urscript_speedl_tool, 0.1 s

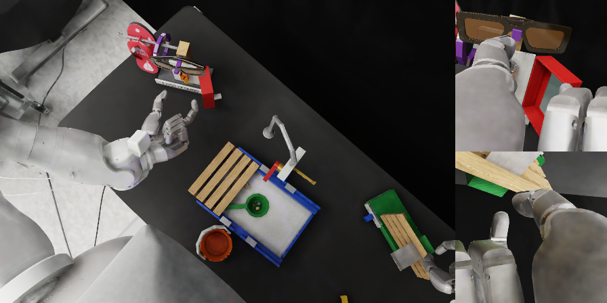R 468 802 -63, -12 96 25, -89 0 -45, 14, tips -39 -87 192, -35 -106 191, -19 -80 96, 0 -82 92, 20 -87 81. L -121 808 309, 30 -31 90, 87 48 -12, 67, tips -52 63 200, -50 141 200, -17 78 100, 1 80 93, 21 83 84. Camera 998, 0 98 21, 100 0 0

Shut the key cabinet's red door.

speedl(in_tool([0.000, 0.000, 0.000, 0.00, 0.00, 0.00]), a=5) # right
rq_move(209) # right
set_thumb([0.000, 0.000, 0.000]) # right
set_index([0.000, 0.000, 0.000]) # right
set_middle([0.000, 0.000, 0.000]) # right
set_ring([0.000, 0.000, 0.000]) # right
set_little([0.000, 0.000, 0.000]) # right
speedl(in_tool([0.031, 0.022, 0.014, 0.13, 0.04, 0.05]), a=5) # left
rq_move(67) # left
set_thumb([0.000, 0.000, 0.000]) # left
set_index([0.000, 0.000, 0.000]) # left
set_middle([0.000, 0.000, 0.000]) # left
set_ring([0.000, 0.000, 0.000]) # left
set_little([0.000, 0.000, 0.000]) # left
